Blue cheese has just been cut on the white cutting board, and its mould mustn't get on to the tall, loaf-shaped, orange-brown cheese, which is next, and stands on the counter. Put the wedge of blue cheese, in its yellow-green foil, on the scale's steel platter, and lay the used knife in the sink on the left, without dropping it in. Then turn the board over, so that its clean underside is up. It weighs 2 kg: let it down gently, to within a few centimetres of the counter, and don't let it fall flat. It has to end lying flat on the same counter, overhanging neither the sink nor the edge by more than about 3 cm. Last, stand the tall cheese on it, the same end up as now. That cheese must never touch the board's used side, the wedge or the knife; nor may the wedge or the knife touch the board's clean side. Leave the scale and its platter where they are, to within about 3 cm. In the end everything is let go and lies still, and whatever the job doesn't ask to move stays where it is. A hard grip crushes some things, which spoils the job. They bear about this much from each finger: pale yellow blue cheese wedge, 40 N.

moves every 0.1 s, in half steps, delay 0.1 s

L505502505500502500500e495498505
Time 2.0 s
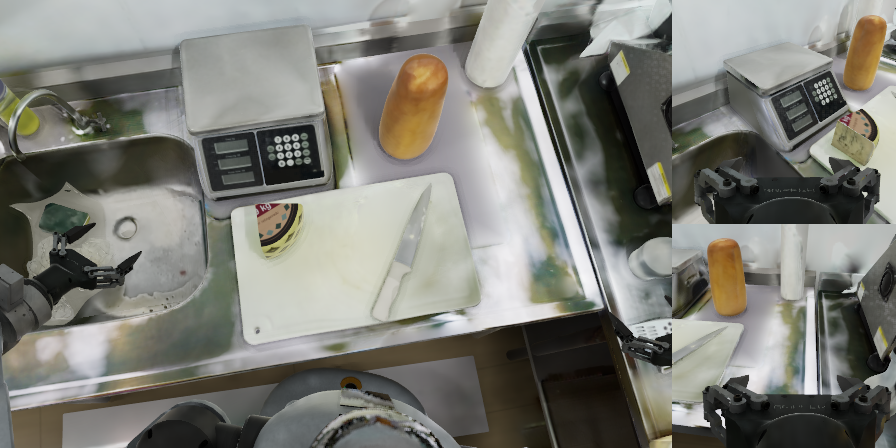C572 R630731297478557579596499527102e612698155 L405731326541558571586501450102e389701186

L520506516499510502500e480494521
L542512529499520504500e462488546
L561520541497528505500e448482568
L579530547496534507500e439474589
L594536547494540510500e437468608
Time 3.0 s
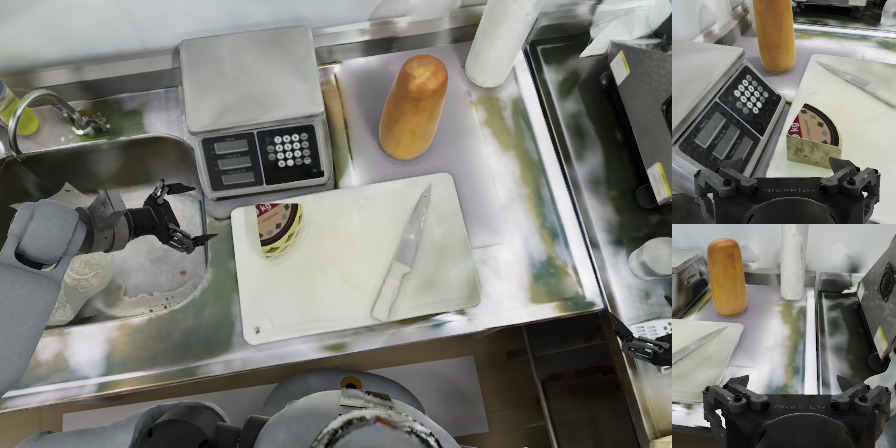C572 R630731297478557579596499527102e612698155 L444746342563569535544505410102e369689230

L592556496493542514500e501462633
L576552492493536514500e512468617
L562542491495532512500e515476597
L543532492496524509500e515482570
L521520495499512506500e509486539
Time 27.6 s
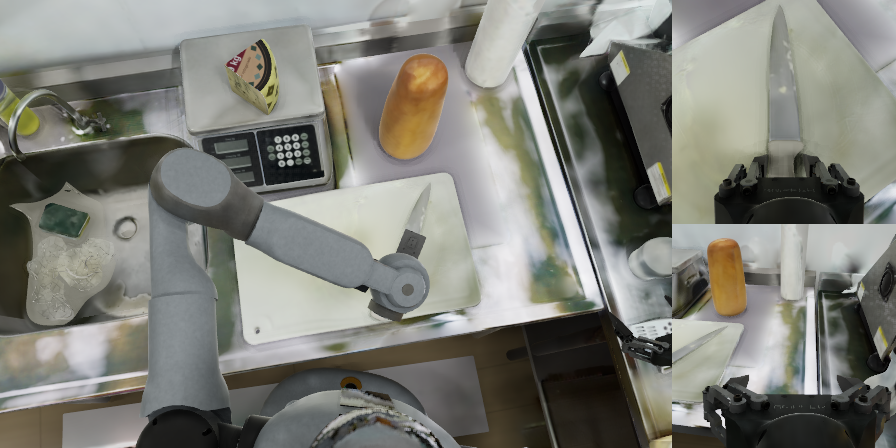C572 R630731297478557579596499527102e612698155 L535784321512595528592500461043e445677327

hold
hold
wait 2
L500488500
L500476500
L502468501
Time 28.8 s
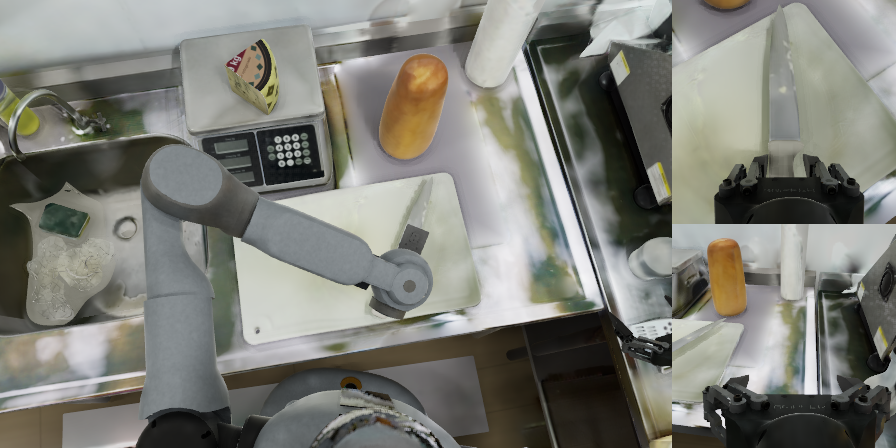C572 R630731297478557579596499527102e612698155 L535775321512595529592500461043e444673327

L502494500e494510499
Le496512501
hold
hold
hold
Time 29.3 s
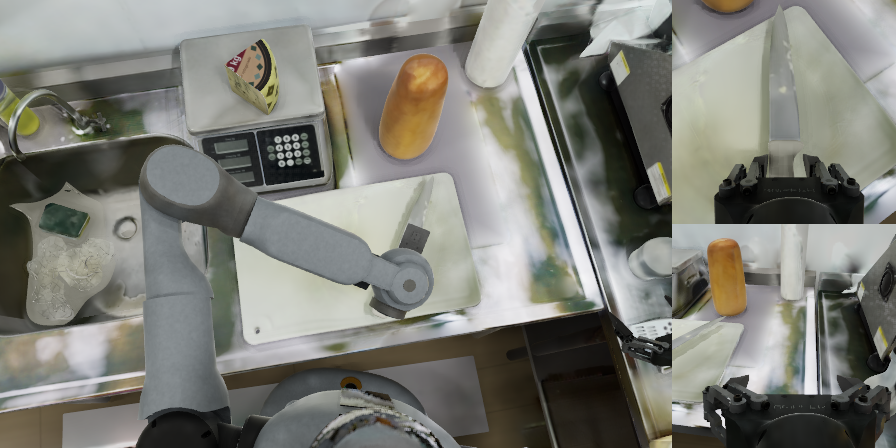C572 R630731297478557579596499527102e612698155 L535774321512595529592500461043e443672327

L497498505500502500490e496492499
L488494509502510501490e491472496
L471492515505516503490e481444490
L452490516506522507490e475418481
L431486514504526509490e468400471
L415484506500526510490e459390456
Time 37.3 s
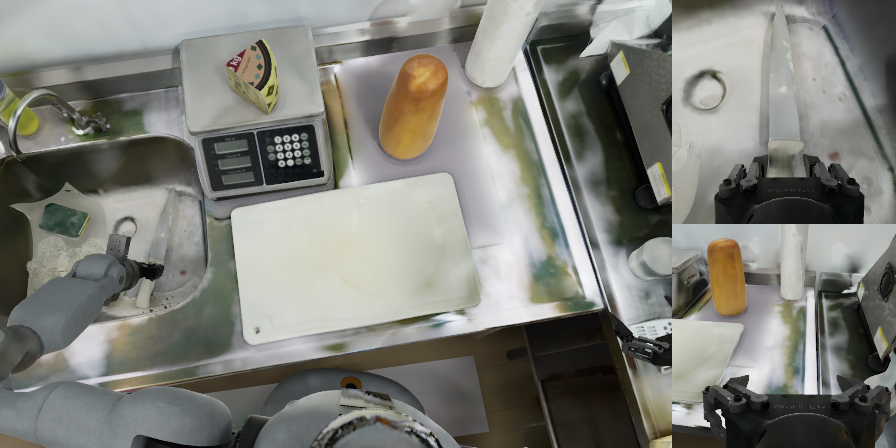C572 R630731297478557579596499527102e612698155 L383843338505595531599500484043e371699259

L500510498
L500510498
L500510498
L500510498
L500510500
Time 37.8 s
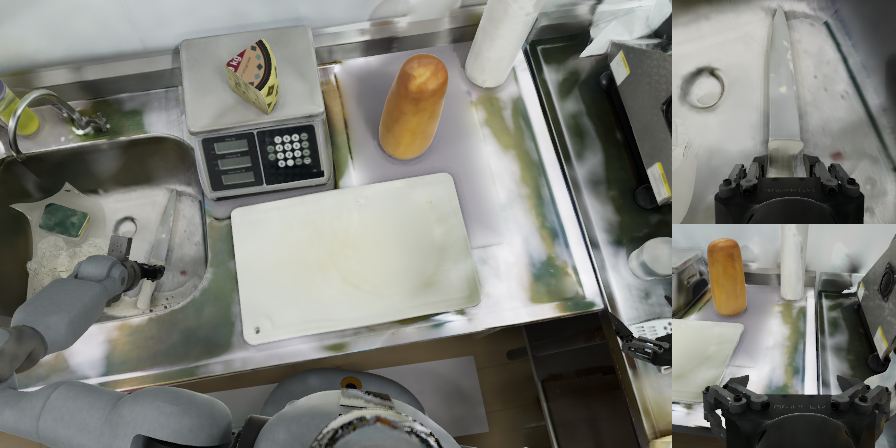C572 R630731297478557579596499527102e612698155 L383846337505595531599500484043e372701259

L500506500
hold
hold
hold
L500500498500500502521
L500500498500500502521
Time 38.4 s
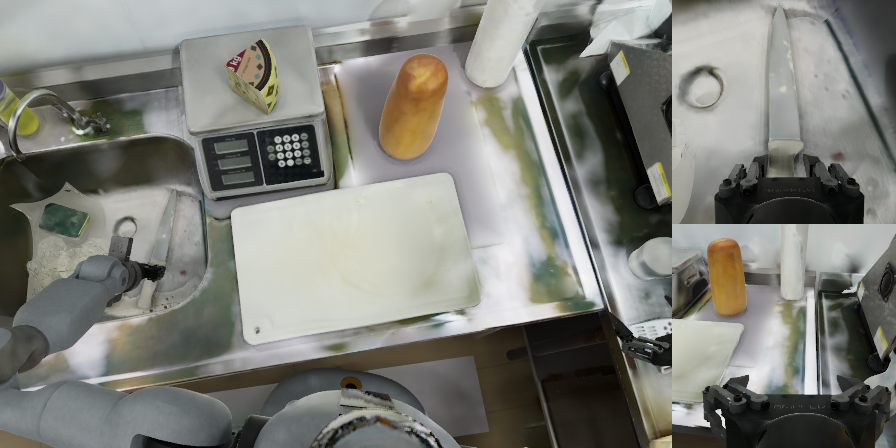C572 R630731297478557579596499527102e612698155 L383847338505595531599500484043e372702260

L501500498500500500518
L497500497498500500506
hold
hold
hold
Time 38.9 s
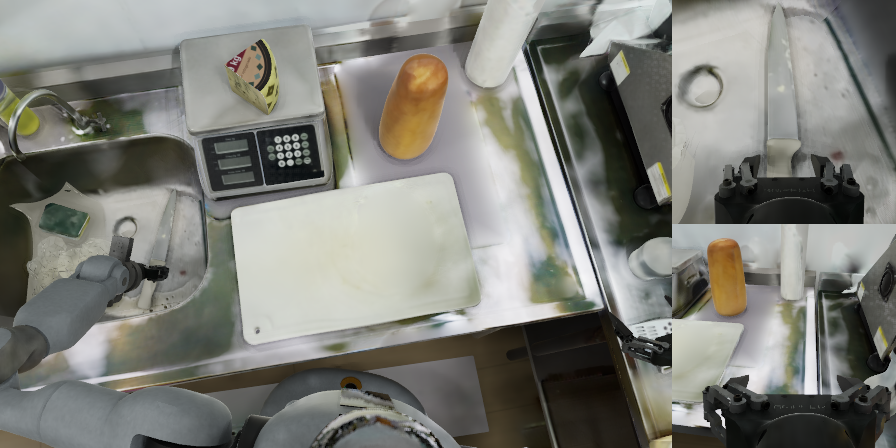C572 R630731297478557579596499527102e612698155 L383847337505595530599500484062e372701259

L500488500
L500476500
L502470501
L504470501
L506470501
L504472501
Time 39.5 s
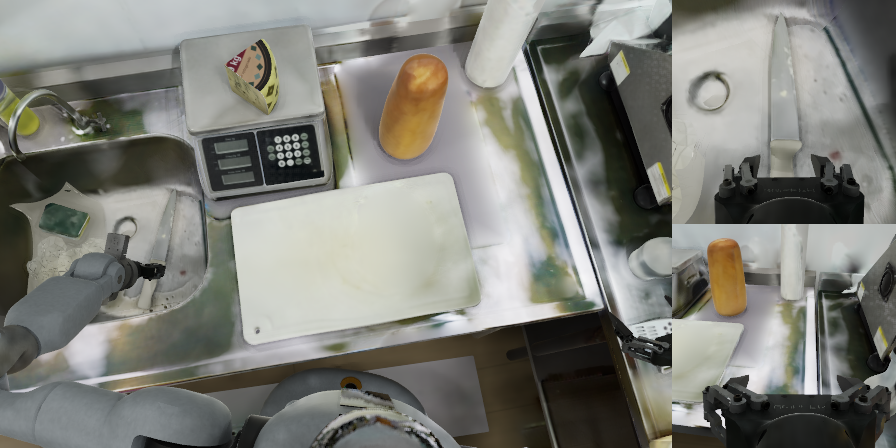C572 R630731297478557579596499527102e612698155 L383840337504595530599501484062e371697259

L506476501
L504486501
L504496501
hold
hold
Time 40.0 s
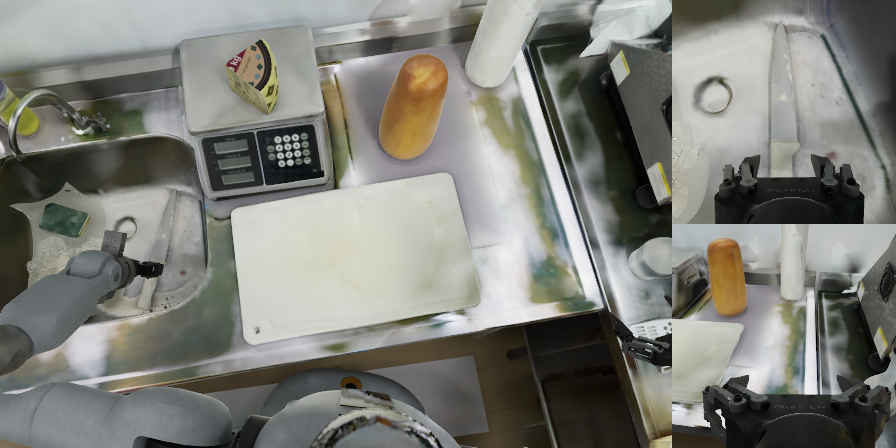C572 R630731297478557579596499527102e612698155 L383837337504595530599501484062e370693258

L510500498501498494500e500498498
L526500488499492480500e499496496
L539494480498486466500e498494492
L544480485499480455500e497492488
L547462499504476448500e497490488
L536444514508476447500e498490490
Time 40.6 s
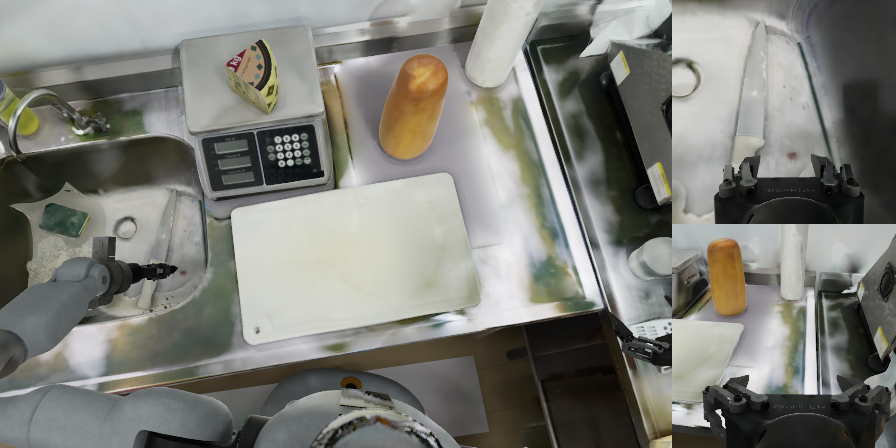C572 R630731297478557579596499527102e612698155 L395833335530590532595470496062e369692256

L523428527513478450500e498488490
L505424536517480459500e498488492
L495434532515484470500e499490494
L492458518510490483500e500494498
L492484508505496495500e500498500
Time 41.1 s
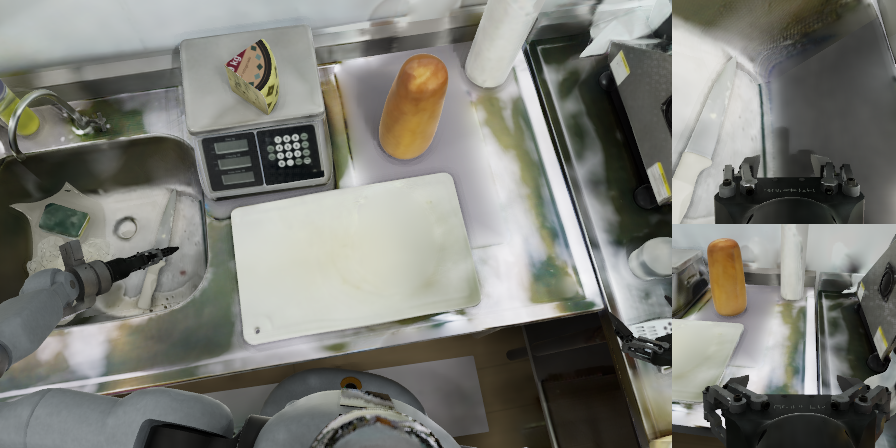C572 R630731297478557579596499527102e612698155 L401816342554568549576435505062e369690255

L496498501
hold
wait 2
L518492498500498490500e500504498
L563466497500490467500e501506494
L602432498501480442500e500510490
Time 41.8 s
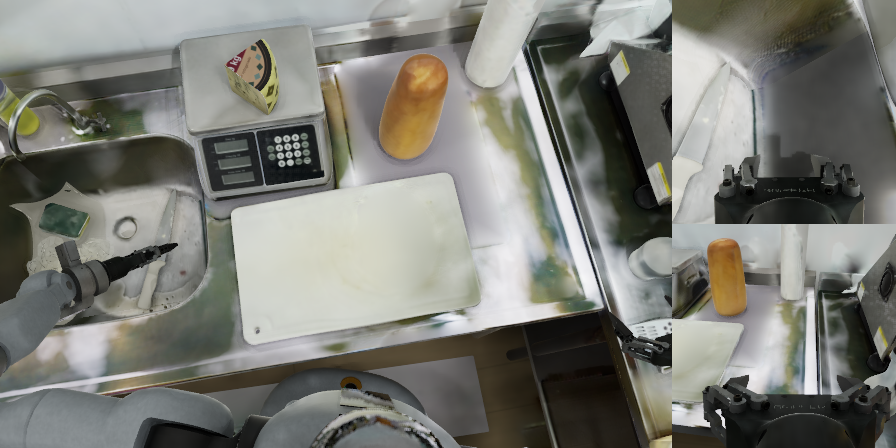C572 R630731297478557579596499527102e612698155 L403812343558562552570429506062e369689254

L613402502503474427500e498512484
L586390508505470427500e498510482
L552402510503472437500e498508484
L524436507503482460500e500504490
L508476500501492485500e499502496
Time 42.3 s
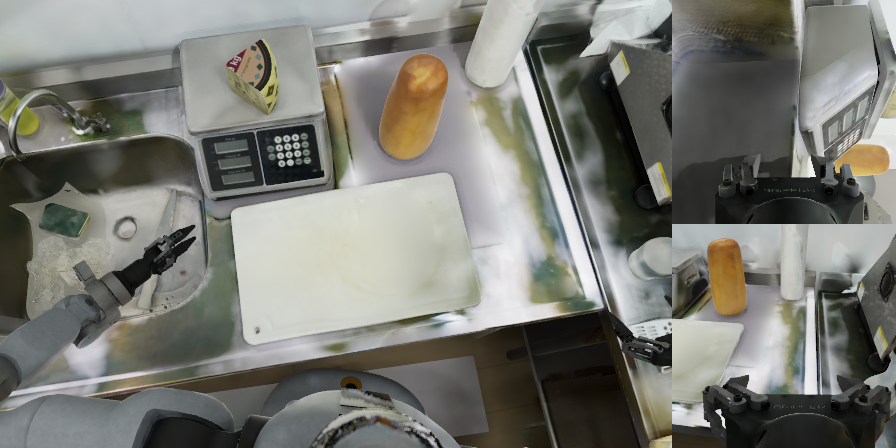C572 R630731297478557579596499527102e612698155 L423788346568522570517403514062e368692251

L502496500
hold
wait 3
R499500502e505500503
R493504514500494500500e515498511
R482508529500488502500e534494523
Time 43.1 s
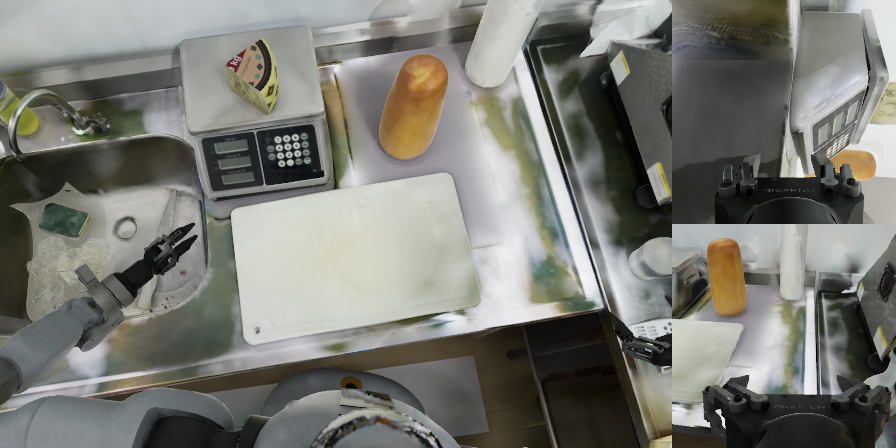C572 R630731298478557579596499528102e614698156 L423786346567520571513402514062e368692250

R475514541502482501500e548492536
R467518551503478503500e559488548
R461526559501474504500e571484563
R452532565500468502500e578480578
R443538569499466502500e580476594
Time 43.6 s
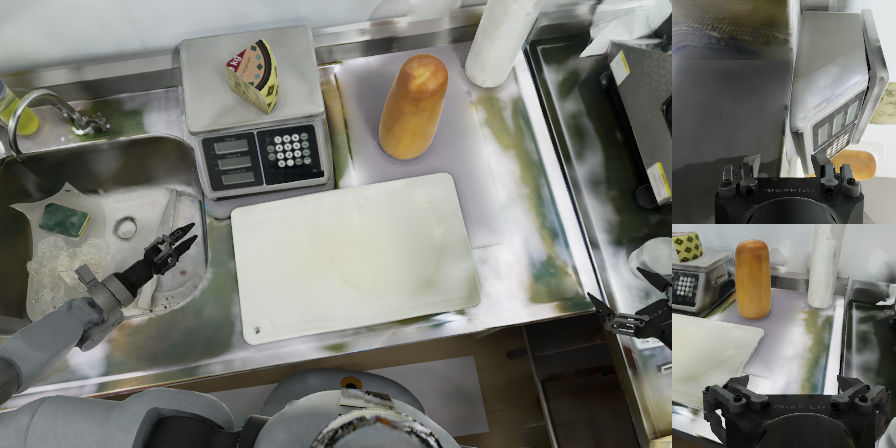C572 R621735310461555574589500546102e627695168 L423786346567520571513402514062e368692250

R436546569496464501500e579472606
R430552566496462499500e574468620
R426558561495460497500e566462630
R424564553495458495500e554458641
R427570546494458491500e542456648
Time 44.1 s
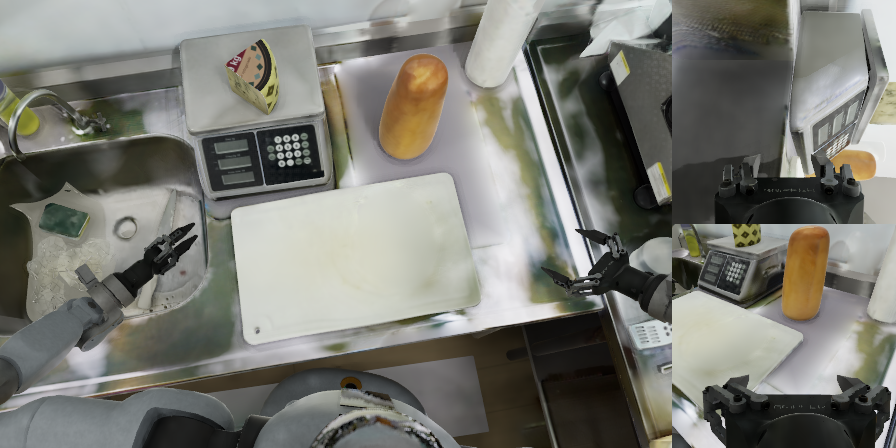C572 R603747327439556556568501574102e645687198 L423786346567520571513402514062e368692250

R431576539491458490500e529454654
R435576530491458488500e513452657
R448572525494460483500e496446655
R458568522495460481500e482448648
R467566518493460481500e469452645
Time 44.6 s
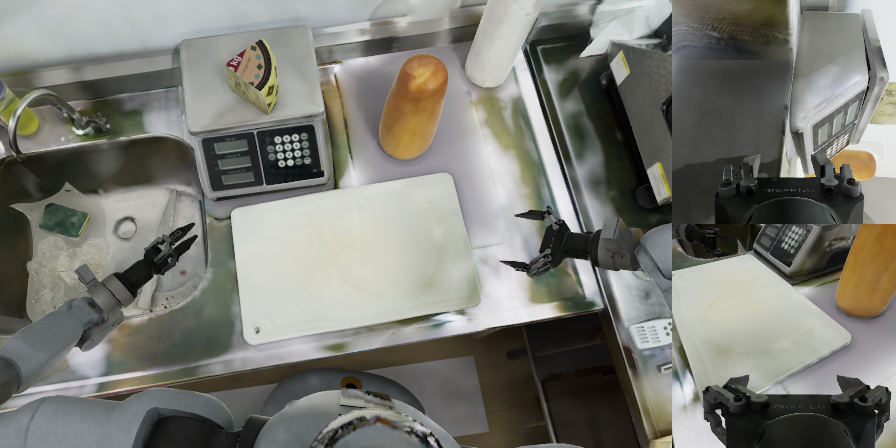C572 R585765335430566527535499594102e649675236 L423786346567520571513402514062e368692250

R477560516495462481500e457454636
R487554513497464478500e447456622
R493544514497466478500e444460608
R498534517499470480500e440466595
R502526516500474482500e443470580
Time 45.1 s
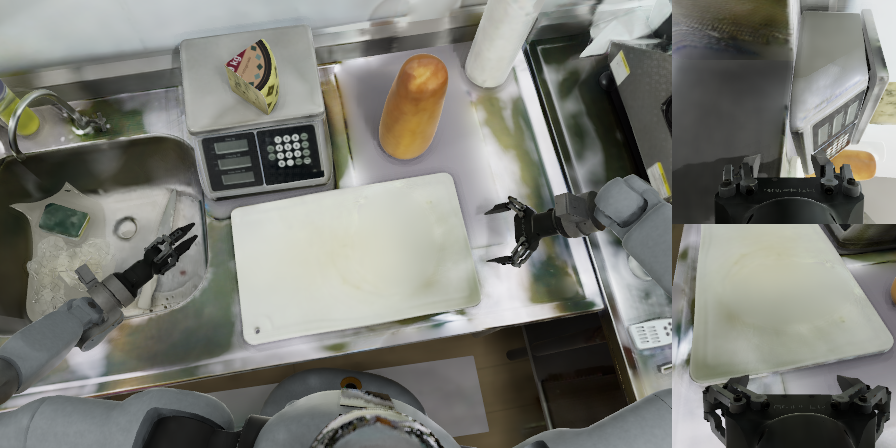C572 R579778338437578502502499600102e638664268 L423786346567520571513402514062e368692250

R504518516501476485500e446476566
R506512515501480487500e455482552
R507510513500486490500e465486535
R504504507501492494500e478492522
R503502503e492496508
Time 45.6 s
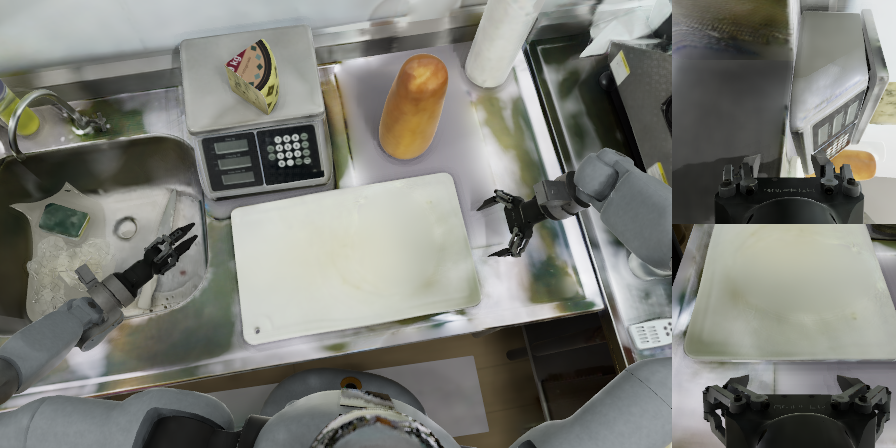C572 R580782341447584491484500599102e627659282 L423786346567520571513402514062e368692250

hold
hold
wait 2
R492510500
R485518499
R480524494
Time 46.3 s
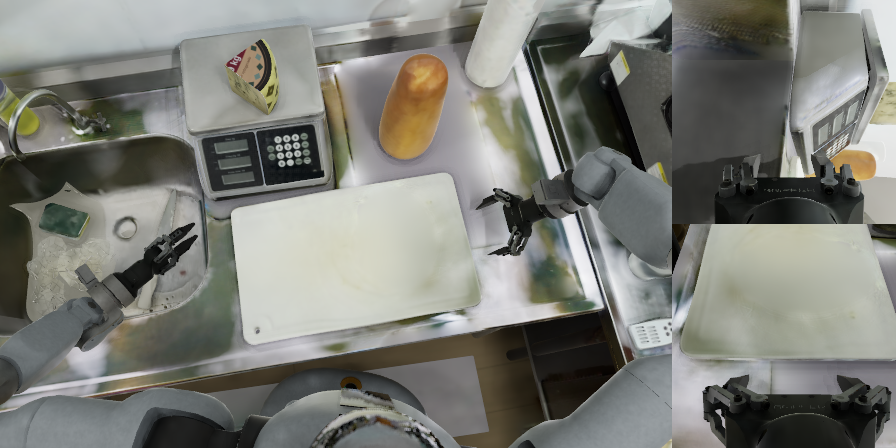C572 R579783342448585492484499599102e626658283 L423786346567520571513402514062e368692250

R480526494
R485520495
R480510494
R474504496
R468500493
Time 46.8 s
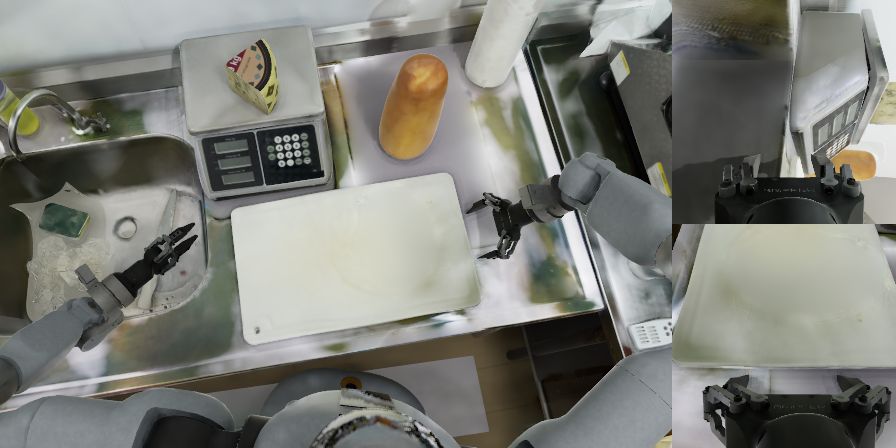C572 R575788341448585492484500599102e624660285 L423786346567520571513402514062e368692250

R470498493
R463498492
R456498490
R463496490
R465496492
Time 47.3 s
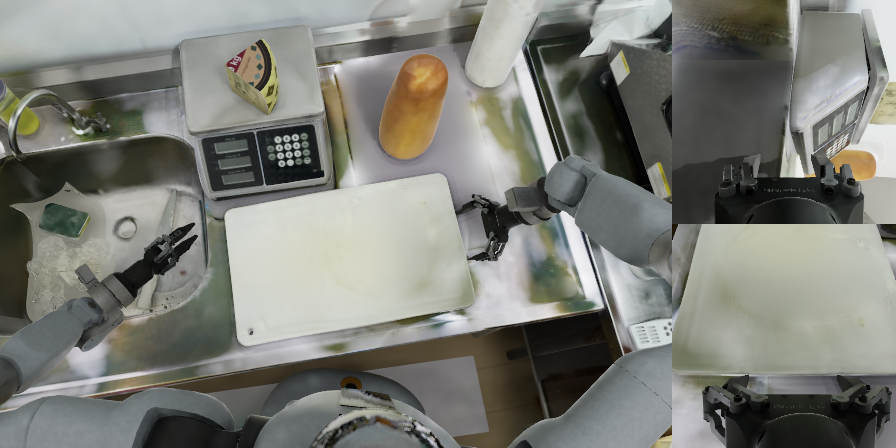C572 R569788340449585492484500599103e623659286 L423786346567520571513402514062e368692250

R463498492
R457496492
R454496490
R454496490
R456496490
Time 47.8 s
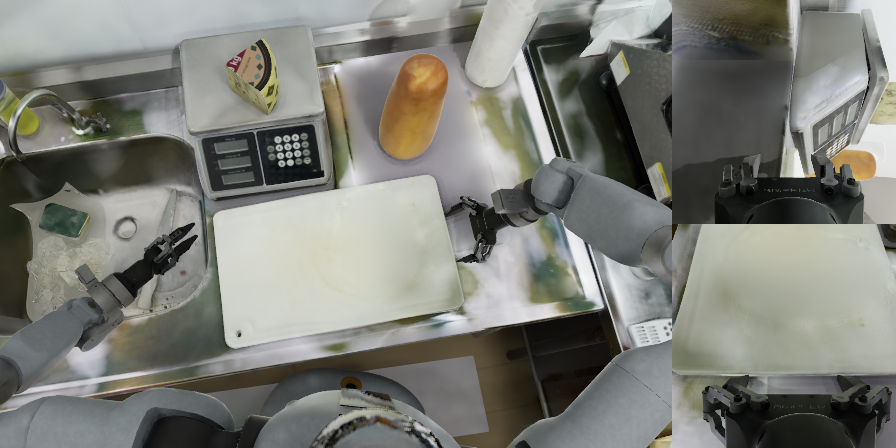C572 R563788339449586492484500599103e621658287 L423786346567520571513402514062e368692250

R463494490
R465496492
R461496491
R456496490
R456494490
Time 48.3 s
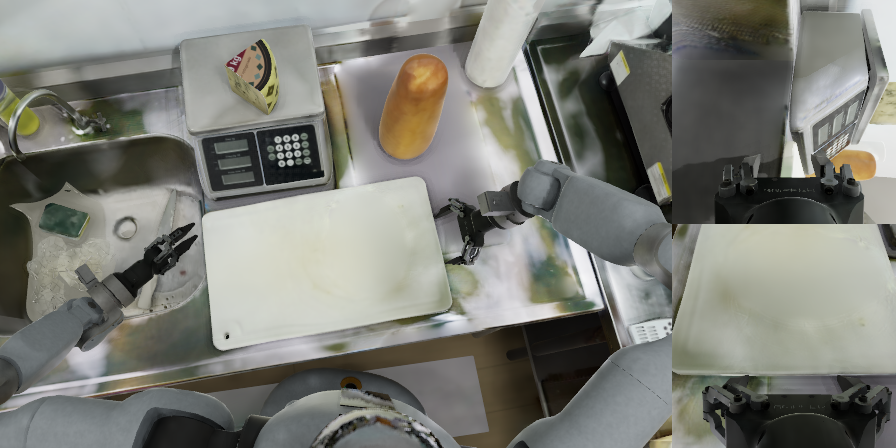C572 R556788338449586492484500599103e619658289 L423786346567520571513402514062e368692250

R463496490
R465496492
R467496491
R470496493
R478496493
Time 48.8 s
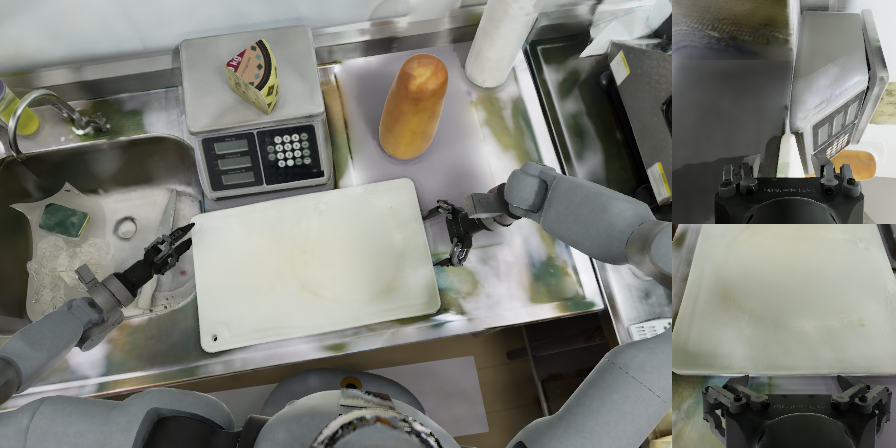C572 R551788337449585492484499599103e618657290 L423786346567520571513402514062e368692250

R493490496
R505482497
R515478501
R521480503
R524482505
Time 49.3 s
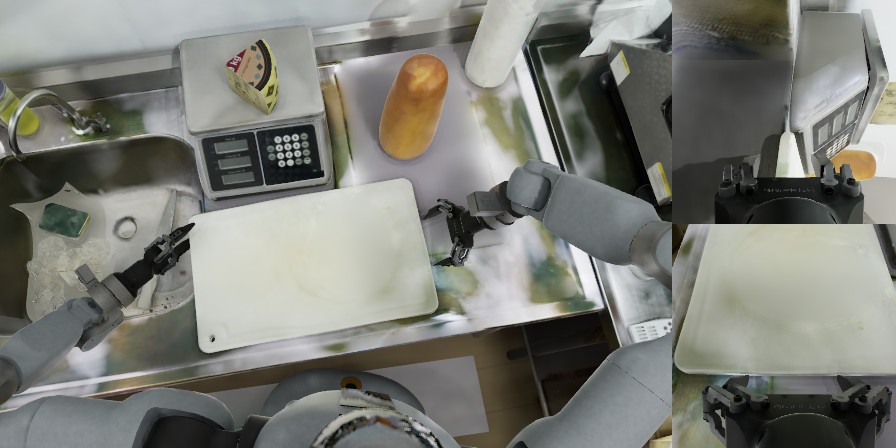C572 R551785337448585491483500599103e618656289 L423786346567520571513402514062e368692250

R515490505
R507496504
hold
hold
R501500504496506501500e504506499
R500500508485520508500e514522497
